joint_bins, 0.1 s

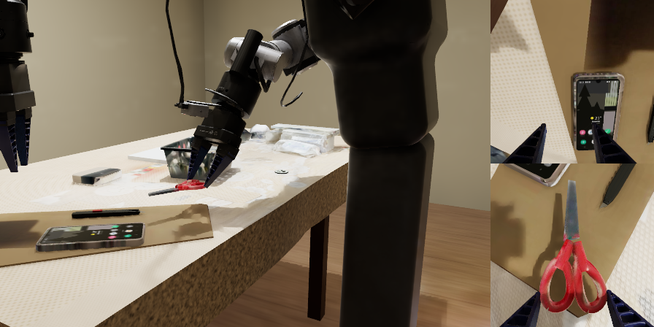R joints -73 -21 79 -104 -44 59 -56, 286 164 64, 19 54 -82, 94 -34 0, 58. L joints -53 79 -40 -65 87 90 52, 390 480 151, 1 0 -100, 62 -79 0, 42. Camera -216 866 294, 47 -85 -22, -87 -49 0

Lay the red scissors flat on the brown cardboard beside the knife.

133 130 128 132 130 126 125 105 128 128 128 128 128 128 128 106
